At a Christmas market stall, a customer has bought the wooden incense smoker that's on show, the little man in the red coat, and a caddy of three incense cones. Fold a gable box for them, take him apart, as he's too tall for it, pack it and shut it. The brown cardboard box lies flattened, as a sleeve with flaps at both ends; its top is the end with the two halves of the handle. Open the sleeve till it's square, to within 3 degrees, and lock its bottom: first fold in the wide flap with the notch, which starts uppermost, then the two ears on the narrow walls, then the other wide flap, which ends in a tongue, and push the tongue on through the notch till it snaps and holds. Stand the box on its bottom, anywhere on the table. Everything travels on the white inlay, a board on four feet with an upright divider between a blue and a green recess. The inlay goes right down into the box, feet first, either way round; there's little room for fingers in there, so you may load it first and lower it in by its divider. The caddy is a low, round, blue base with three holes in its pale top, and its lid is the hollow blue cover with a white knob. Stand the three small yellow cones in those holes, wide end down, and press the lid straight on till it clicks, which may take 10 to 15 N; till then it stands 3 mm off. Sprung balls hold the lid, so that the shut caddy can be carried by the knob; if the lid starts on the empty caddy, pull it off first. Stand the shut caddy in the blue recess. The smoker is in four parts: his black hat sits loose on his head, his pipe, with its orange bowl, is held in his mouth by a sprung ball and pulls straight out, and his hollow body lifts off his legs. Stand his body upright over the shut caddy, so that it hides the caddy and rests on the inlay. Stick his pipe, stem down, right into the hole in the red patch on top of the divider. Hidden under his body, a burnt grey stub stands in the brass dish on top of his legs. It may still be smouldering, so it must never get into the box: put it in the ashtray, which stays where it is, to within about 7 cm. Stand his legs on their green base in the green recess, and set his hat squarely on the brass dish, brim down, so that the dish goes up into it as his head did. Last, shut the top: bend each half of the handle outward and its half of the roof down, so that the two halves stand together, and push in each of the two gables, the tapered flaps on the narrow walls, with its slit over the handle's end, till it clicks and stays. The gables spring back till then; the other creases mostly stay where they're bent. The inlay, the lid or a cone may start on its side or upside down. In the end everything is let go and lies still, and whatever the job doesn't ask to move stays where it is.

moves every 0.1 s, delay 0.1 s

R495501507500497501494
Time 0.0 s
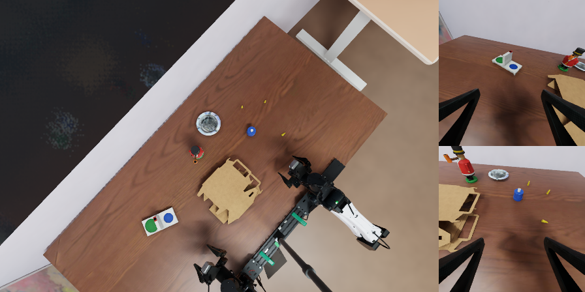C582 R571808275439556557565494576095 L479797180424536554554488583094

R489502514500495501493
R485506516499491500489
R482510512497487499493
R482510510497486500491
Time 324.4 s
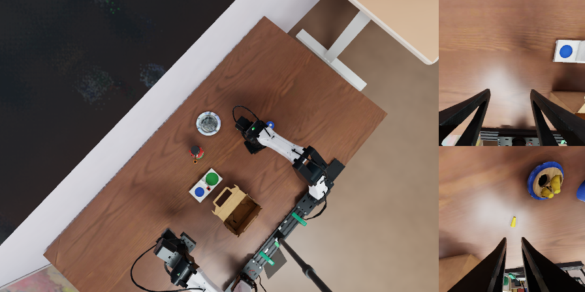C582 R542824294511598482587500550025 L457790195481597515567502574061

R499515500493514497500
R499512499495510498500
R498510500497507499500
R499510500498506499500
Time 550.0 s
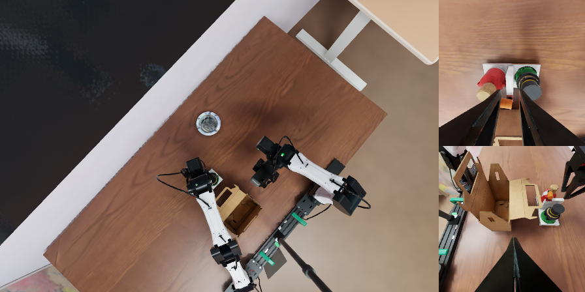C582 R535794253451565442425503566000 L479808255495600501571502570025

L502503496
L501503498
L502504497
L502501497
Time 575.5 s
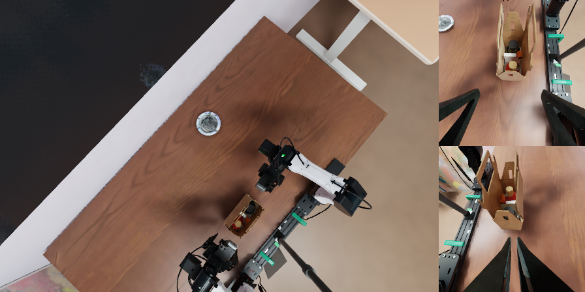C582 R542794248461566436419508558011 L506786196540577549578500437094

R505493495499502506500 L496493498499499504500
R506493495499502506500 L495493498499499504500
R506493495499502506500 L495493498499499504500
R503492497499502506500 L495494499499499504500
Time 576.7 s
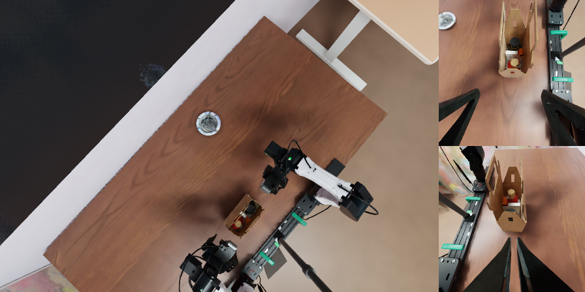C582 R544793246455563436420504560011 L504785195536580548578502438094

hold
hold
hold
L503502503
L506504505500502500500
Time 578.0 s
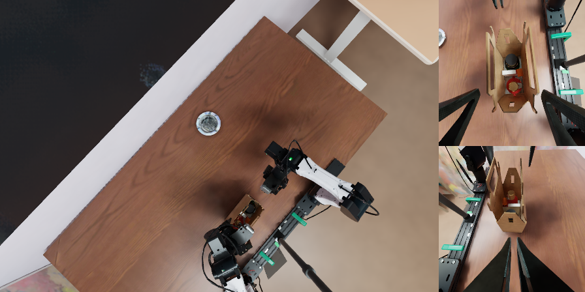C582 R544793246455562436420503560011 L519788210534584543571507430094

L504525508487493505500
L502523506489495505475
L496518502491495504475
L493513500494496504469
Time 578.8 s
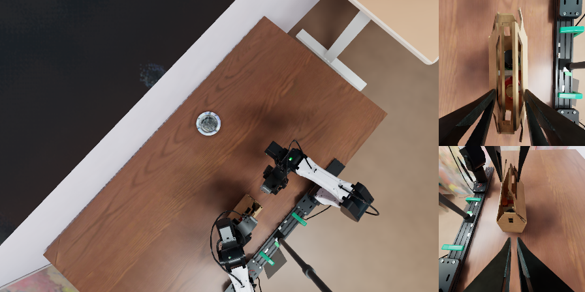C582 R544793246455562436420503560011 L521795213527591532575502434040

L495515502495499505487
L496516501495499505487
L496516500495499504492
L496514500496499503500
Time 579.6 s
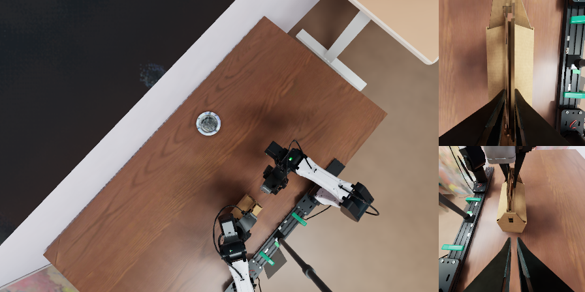C582 R544793246455562436420503560011 L521799215522594528575503434014

L498516497496499501500
L498516496496499501487
L498515496496499501487
L499509497
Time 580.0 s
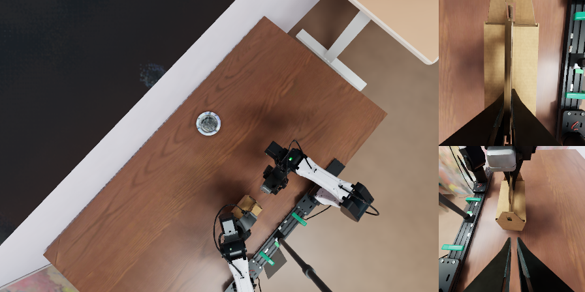C582 R544793246455562436420503560011 L520801214520594526575502434005

L500507499
L500507499
L500507499
L500506499
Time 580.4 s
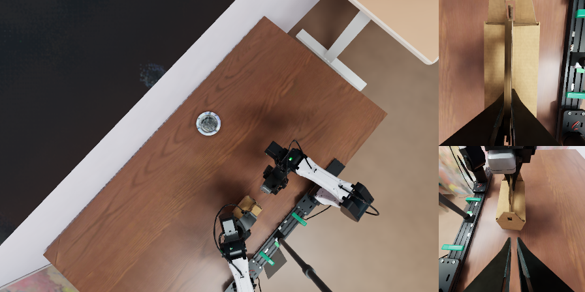C582 R544793246455562436420503560011 L520802214520594526575502434005

L500505498
L499504499
L499504498
L499504499
L499504498
L499503498
L499503498
L499503498
R496507490501502500505 L499503498
R492513479502505499505 L499503498
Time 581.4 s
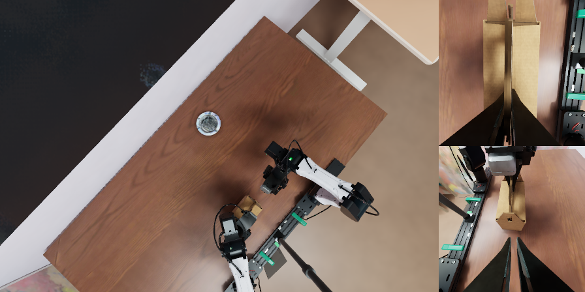C582 R544793246454563437421502561012 L520803214520594526575502434005

R492514471500506496500 L499503498
R494512472497508492500 L499503498
R497510483495508491500 L499503498
R496507487496506492500 L499503498
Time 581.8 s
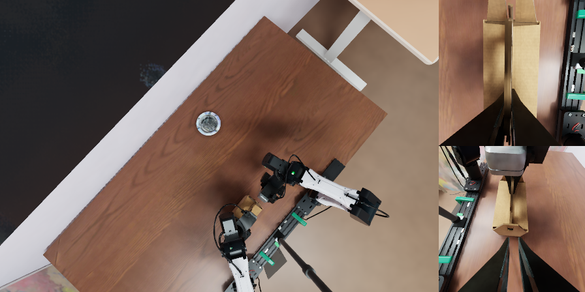C582 R540797238450564441422497563015 L520803214520594526575502434005

R493504488497504494500 L499503498
R491504487498502496500 L499503498
R492505488498502496500 L499503498
R494505490499502497500 L499503498
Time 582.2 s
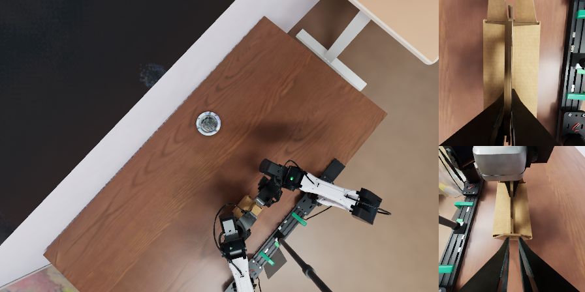C582 R538798235451565442424500565015 L520803214520594526575502434005

R497505493499502497500 L499503498
R498506494499501497500 L499503498
R497507494499500497500 L499503498
R496509492 L499502498
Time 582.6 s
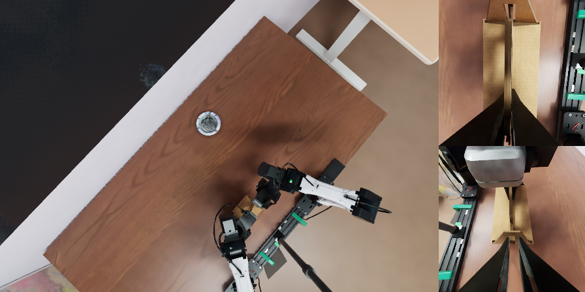C582 R536799233450564442425501566015 L520803214520594526575502434005

R495510491 L499502498
R497510492
R499510494500500497500 L501498501
R500510496500500496500 L502497502
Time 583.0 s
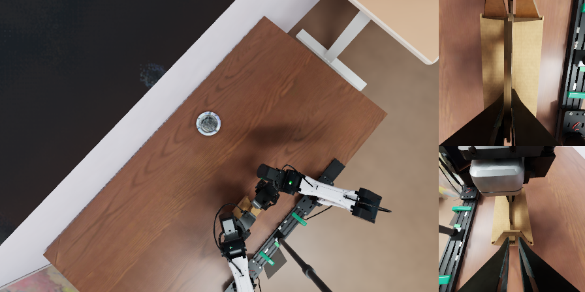C582 R535799232449564442425501566016 L519804213518595524576502435005

R500510496500499496500 L503496503502501498496
R500510496501499496500 L503496503502501498496
R500510496501499496500 L503496503502501498496
R500510497501499496500 L503496503502501498496
R500510497501499496500 L503496503502501498496
R500510497501499496500 L503496503502501498496
R500510497501499496500 L503496503502501498496
R501510496501499497500 L503496503502501498496
R501510496501499497500 L503496503502501498496
R502510495501499496505 L503496503502501498496
R502510495501499496505 L503496503502501498496
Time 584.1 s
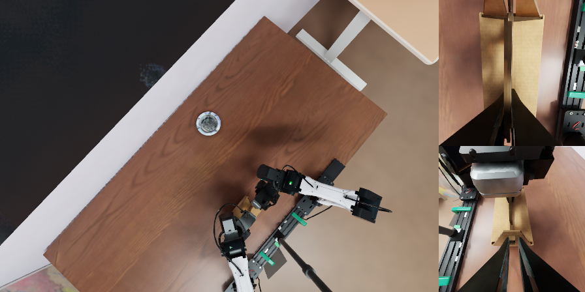C582 R535799232449563442426501567017 L519804213518595524576501435005

R502510493500499496500 L503496503502501498496
R502510492500498496500 L503496503502501498496
R500510490500498496500 L503496503502501498496
R499511488500498496500 L503496503502501498496
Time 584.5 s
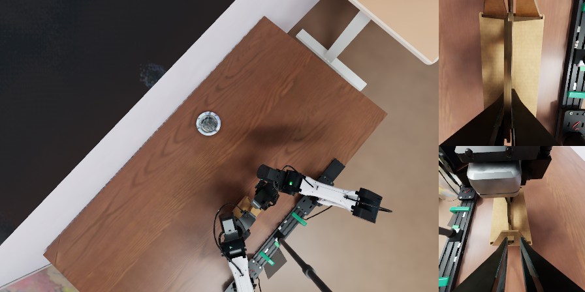C582 R535799232448564443426500568020 L519804213518595524576501435005

R499511488499498496500 L503496503502501498496
R500511489499498496500 L503495503503501498496
R502510490498498496500 L504494503503501498496
R502510491498497496500 L504494504503501497496
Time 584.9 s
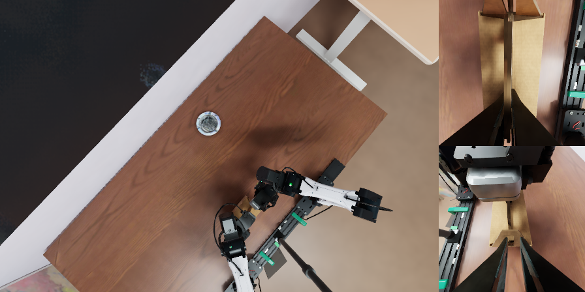C582 R534799231448564444427500568020 L519805213518596523576501435005

R502510491499497496500 L504494504503501497496
R502510491499497496500 L504494504503501497496
R502510491499497496500 L504494504503502498496
R502510491499497496500 L504494504503502498496
R502510491499497496500 L504494504503501497496
R502510491499497496500 L504494504503501497496
R505508494499497496500 L504494504503501497496
R507507497499497496500 L504494504503502497496
R509505500499497496500 L504494504503501497496
R509503502499497497500 L504494504503502498496
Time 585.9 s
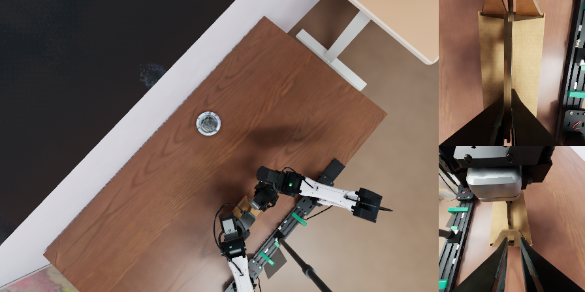C582 R535799231449565444427501568020 L519805213518596523576502435005

R504499504 L504495504503502498496
R503496504499497502500 L504495503502502498496
R503494504499497502500 L504495503502501497496
R502493504499497502500 L504495504502501498496
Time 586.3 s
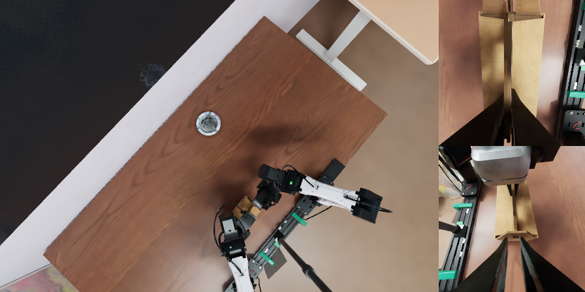C582 R538801233452567443426505568020 L519805213518596523576502435005

R499492502500497503500 L504495504503501498496
R496491501500497504500 L504495504503501498496
R495491500500498504500 L504495503502501498496
R495491500499498504500 L504495503502501498496
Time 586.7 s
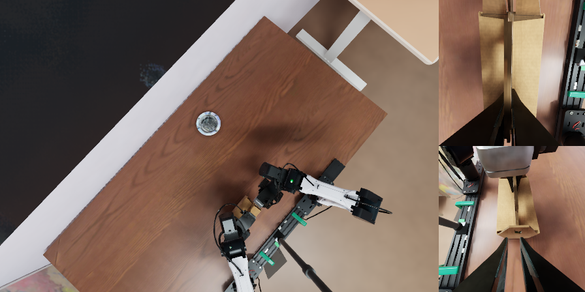C582 R540801233453567443426505567020 L519805213518596523576502435005

R495491500499498504500 L504495504502501498496
R495491500499498503500 L504495504502501498496
R495491500500498503500 L504495504502501498496
R496494500 L504495504502501498496
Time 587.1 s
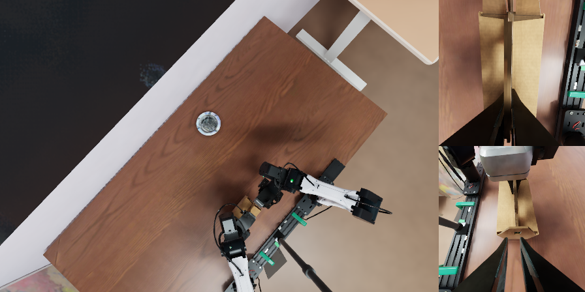C582 R539800233452566442425504566020 L519805213518596523576502435005

R498498500 L504495504502501498496
L504495504502501498496
L504495503502501498496
L504495504502501498496
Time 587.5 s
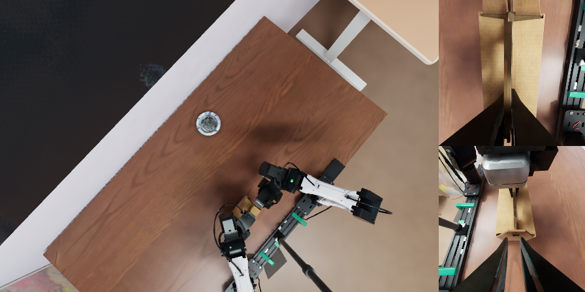C582 R538799233452565442425503566020 L519805213518596523576502435005

L504495503502501498496
L504495504502501498496
L504495504502501498496
L504495503502501498496
R497498498 L504495503502501498496
R494496496 L504495504502501498496
R492498493 L503495503502501498496
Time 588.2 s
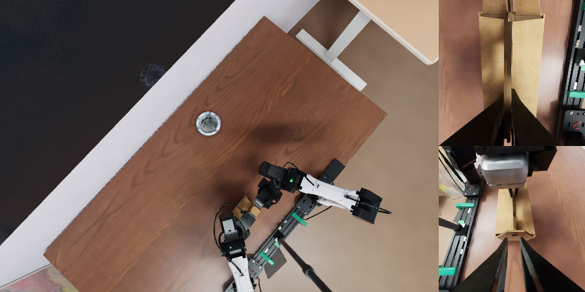C582 R538798233452565442424503565020 L519805213518596523576502435005

R490501490 L504495503502501498496
R493503492 L504495503502501498496
R495505494500502497500 L504495503502501498496
R495506494500503498500 L504495503502501498496
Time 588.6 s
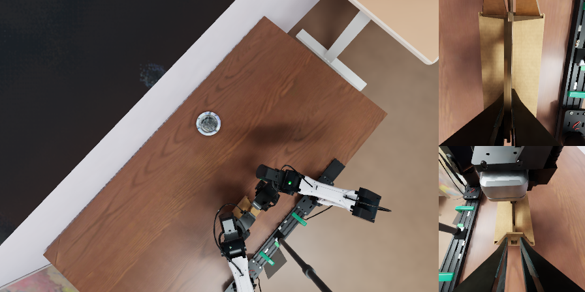C582 R535798231452564441424502565020 L519805213518596523576502435005

R494507494500502498500 L503495503502501498496
R496510493500502497500 L503495503502501498496
R498513493500502496500 L503495504502501498496
R499513493501502496500 L504495503502501498496
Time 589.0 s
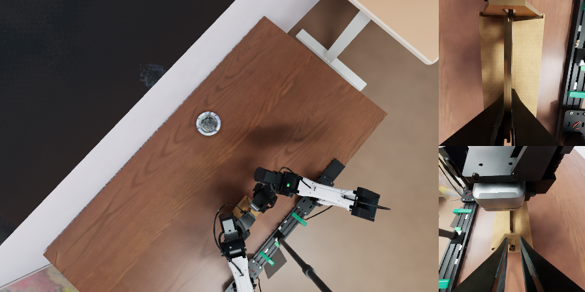C582 R532797229450563441424501565020 L519805213518596523576502435005

R501514495500502495500 L503495503502501498496
R504514497500502495500 L503495503502501498496
R504514498500502496500 L503495503502501498496
R504514498501502496500 L503495503502501498496
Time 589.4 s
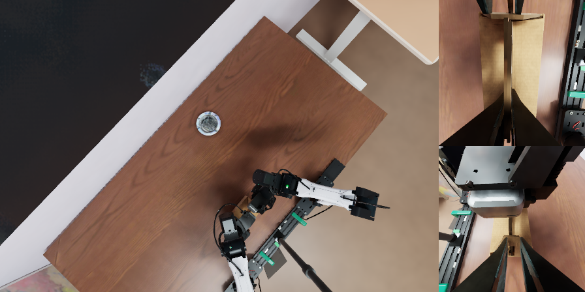C582 R531797228450563441424501565020 L519805213518596523576502435005

R505514498501502496500 L503495503502501498496
R505514498501501496500 L503495503502501498496
R505514497501501496500 L503496503502501498496
R505514497501501496500 L503496503502501498496
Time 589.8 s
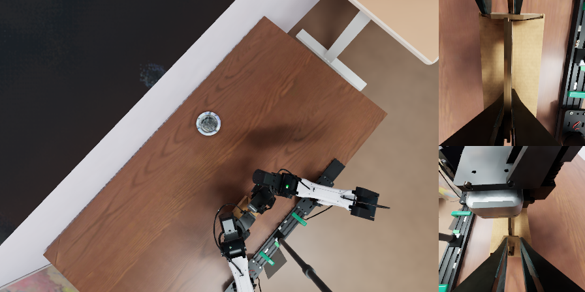C582 R531797228450563441424501565020 L519805213518596523576501435005

R505514498501501496500 L503496503502501498496
R505514498501501496500 L503496503502501498496
R506514497501501496500 L503496503502501498496
R507512499501501496500 L503496503
R508511501501501496500 L503497503
R509509502501501496500 L503497503
R510506503501501496500 L503498503
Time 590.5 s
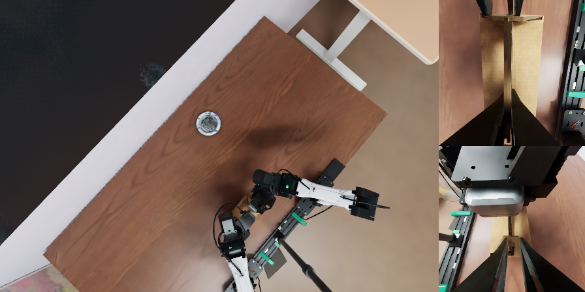C582 R531797228450563441424501566020 L519804213519595523576501435005

R508506501501500497500 L502499502502501499514
R505505500 L500500501501501500508
R503504500 L496502498500500502517
R503504500 L488509490496498507510
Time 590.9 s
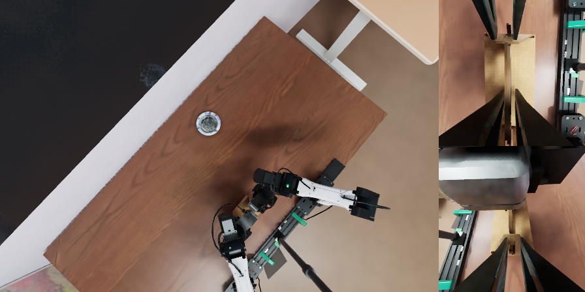C582 R533798229451564441425503566020 L523801216528592528574498433017

R503504500 L482508487495498509506
R503504500 L479506485496497510500
R503504500 L475498480497497508500
R503504500 L470491476499497507500
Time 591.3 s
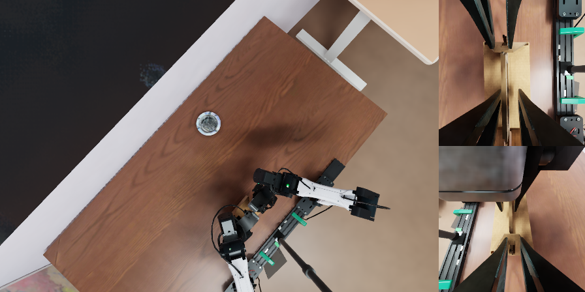C582 R533798229451564441424503565020 L524799216532590531573498432024

R503504500 L467484473503498504500
R503504500 L466482471506499501500
R503503500 L473491476503500503500
R502503500 L475495474505502501500
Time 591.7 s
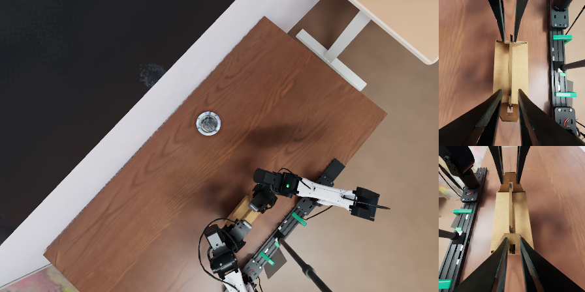C582 R533798229452565441425503566020 L517790210536584541576499435024

R501502499 L474497469505501498500
L476500472504501499500
L479507474505503500500
L481515473503504500500
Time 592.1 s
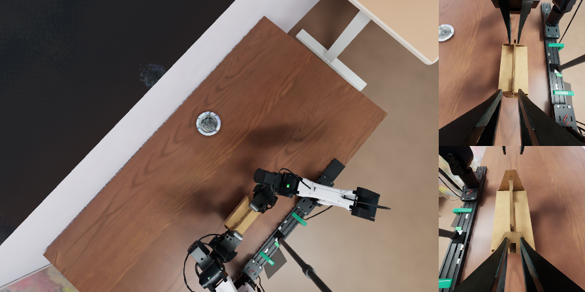C582 R533799229452565442425503566020 L511784205542575552577501436024

L481521472501503499500
L486525473498504499500
L491526474496505499500
L496528475494505499500
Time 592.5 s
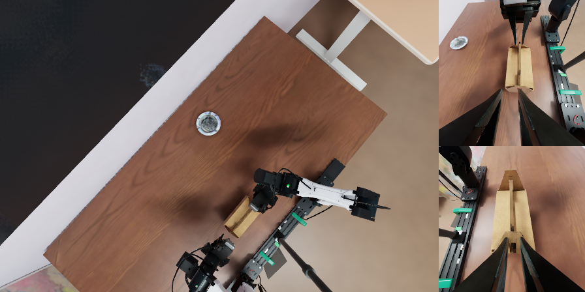C582 R533799229452565442425503566020 L504782201544566561577507437024

L498528476492504499500
L500529475491503498500
L501529474490503496500
L501530474489503495500
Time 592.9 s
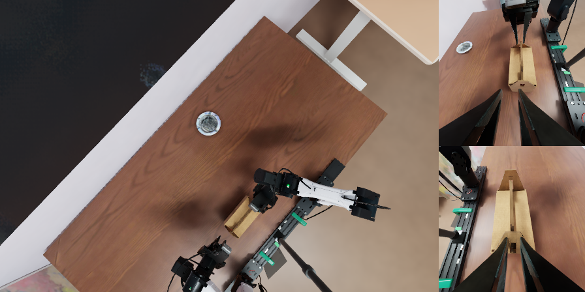C582 R533799229452565442425503566020 L501783199545562565576512437024

L503529476489504496500
L506528478488504497500
L508526479487503497500
L509526479486503496500
